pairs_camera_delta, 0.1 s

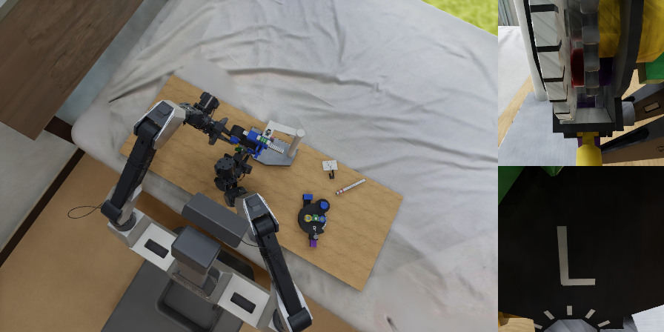R -13 -58 1172, 43 -67 61, 88 45 -13, 24. L -62 -99 1152, 78 49 40, -46 87 -18, 14. Camera 1229, 0 -23 -97

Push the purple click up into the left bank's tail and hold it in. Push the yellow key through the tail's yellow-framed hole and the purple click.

R: position x=+2 y=+0 z=+1 rotation rx=+0.4 ry=+0.0 rz=+0.0 grip=-24 | L: position x=+1 y=+0 z=-3 rotation rx=-0.1 ry=-0.1 rz=+0.0 grip=-14
